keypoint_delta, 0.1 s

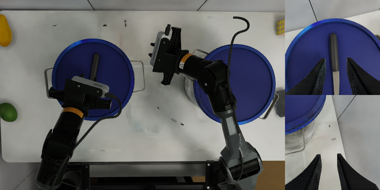R 49 816 71, -59 73 33, 15 -31 94, 25. L -141 768 -19, 14 78 61, 98 -1 -21, 32. Camera 1097, 2 100 -8, 100 -2 0

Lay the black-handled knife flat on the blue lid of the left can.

R500500500501499505500502496 L501497498504497502496498504
